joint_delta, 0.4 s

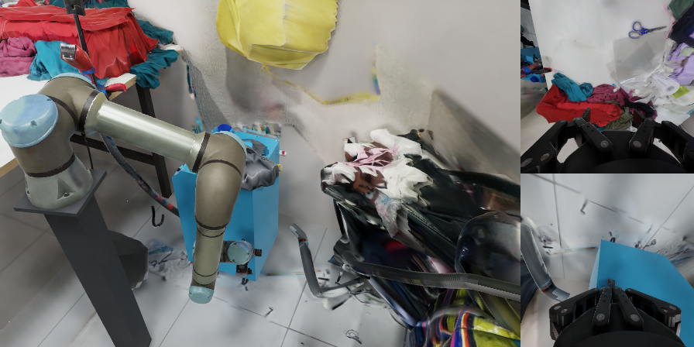R joints 2 23 78 -190 -52 -90, 321 -673 -590, 62 4 -78, -5 100 1, 0. L joints 72 -126 111 -103 -83 -14, 374 323 426, 48 -2 -88, 3 100 -1, 87. Camera -635 -864 652, 75 11 -65, 13 -99 -1

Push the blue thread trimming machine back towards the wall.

R503492500507506497499 L500500500500500500501
